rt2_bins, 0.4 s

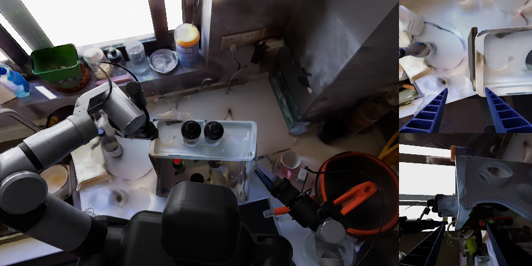R 286 -208 293, 70 71 -10, 0 -15 -99, 69. L 336 196 353, 15 0 -99, 2 -100 0, 64. Camera 29 -17 1215, 37 2 -93, 10 -99 2

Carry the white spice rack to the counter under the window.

0 123 136 127 152 129 124 89 125 110 126 127 136 134 101
